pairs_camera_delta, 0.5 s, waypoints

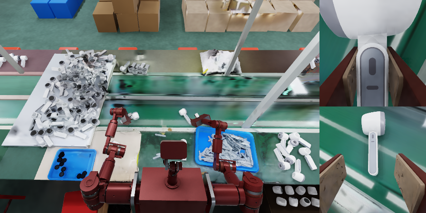R 294 103 1450, -34 -8 94, 87 -40 28, 46. L -271 107 1531, 30 24 92, 41 84 -35, 21. Camera 1363, -1 -57 -82

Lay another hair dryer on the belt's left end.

R: position x=+0 y=+0 z=+0 rotation rx=+0.0 ry=+0.0 rz=-0.1 grip=+1 | L: position x=+2 y=+17 z=+41 rotation rx=+0.4 ry=+0.0 rz=+0.0 grip=-21
